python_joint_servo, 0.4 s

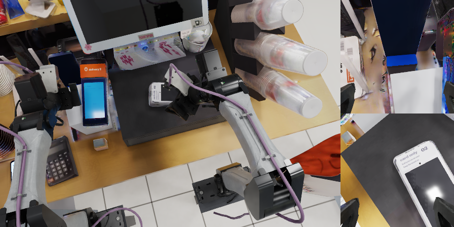R joints 2 73 62 -55 -33 -37, 279 -128 212, 33 56 -76, 75 -64 -14, 75. L joints -2 83 65 -26 4 4, 411 206 207, 70 -9 -71, -13 -99 0, 90. Camera -26 -26 963, 33 -10 -94, -28 -96 0
right.servo_j([0.034, 1.267, 1.083, -0.953, -0.575, -0.646])
right.gripper.move(0.075)
left.servo_j([-0.028, 1.456, 1.126, -0.460, 0.070, 0.068])
left.gripper.move(0.090)

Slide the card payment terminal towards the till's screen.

right.servo_j([0.391, 1.112, 0.942, -0.855, 0.078, 0.185])
right.gripper.move(0.070)
